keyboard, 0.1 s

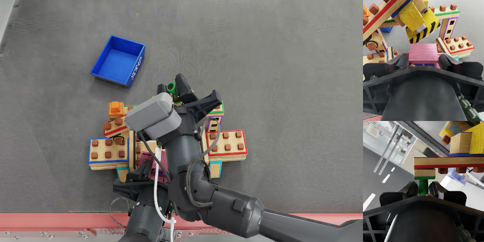R 1 535 351, -13 16 98, -82 54 -20, 18. L -14 680 241, 20 51 84, 98 -3 -21, 52. Camera 840, 3 88 47, 100 -3 0

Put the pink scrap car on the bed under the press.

R> x2 L> d1 f2 w1 x3
